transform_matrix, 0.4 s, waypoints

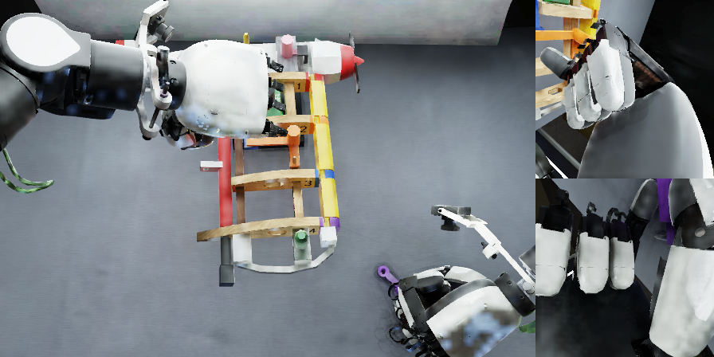R 359 -127 12, 18 19 -96, 72 -70 -1, 11, tips 38 90 67, 40 54 73, 25 72 4, 40 72 -9, 54 69 -26. L 514 102 155, -24 -5 -97, 6 -100 4, 20, tips 31 -92 68, 31 -48 68, 17 -69 6, 31 -69 -8, 46 -70 -20. Camera 169 52 745, 44 0 -90, 0 -100 0
right matrix: 0.675 0.716 0.179 0.359 0.689 -0.698 0.194 -0.127 0.264 -0.008 -0.965 0.012; gripper: 0.011; thumb: 0.038 0.090 0.067; index: 0.040 0.054 0.073; middle: 0.025 0.072 0.004; ring: 0.040 0.072 -0.009; little: 0.054 0.069 -0.026
left matrix: 0.969 0.056 -0.240 0.514 0.046 -0.998 -0.050 0.102 -0.243 0.037 -0.969 0.155; gripper: 0.020; thumb: 0.031 -0.092 0.068; index: 0.031 -0.048 0.068; middle: 0.017 -0.069 0.006; ring: 0.031 -0.069 -0.008; little: 0.046 -0.070 -0.020

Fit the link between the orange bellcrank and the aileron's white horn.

right matrix: 0.675 0.714 0.184 0.359 0.689 -0.700 0.189 -0.127 0.264 -0.001 -0.965 0.052; gripper: 0.000
left matrix: 0.969 0.058 -0.242 0.514 0.048 -0.998 -0.046 0.103 -0.244 0.033 -0.969 0.155; gripper: 0.026; thumb: 0.031 -0.091 0.068
